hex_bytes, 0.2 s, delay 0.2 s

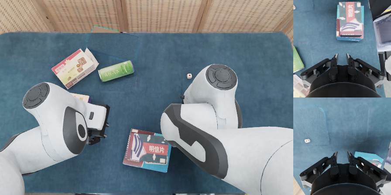R 135 751 220, -8 100 4, -8 3 -100, 35. L -156 754 159, 27 96 -3, -16 1 -99, 30. Camera 861, 0 94 35, 100 0 0

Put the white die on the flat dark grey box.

8337108197FB80E7D780E7898037CD800800800A5E
